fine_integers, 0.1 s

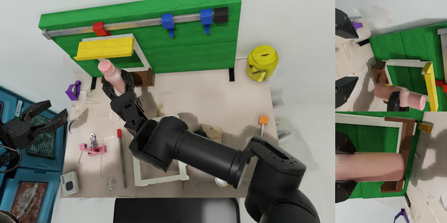R 504 128 177, 84 48 -26, -50 87 0, 43. L 399 323 180, 75 -35 -56, -42 -91 0, 75. Camera 150 -205 829, 32 21 -93, 3 -98 -21
50389,12751,17681,-4778,17861,3634,4344,39944,32341,17968,25466,-5667,13581,7512

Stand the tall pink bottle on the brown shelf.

53136,12568,17721,-4759,17844,3612,0,39941,32312,17976,25464,-5667,13587,7619
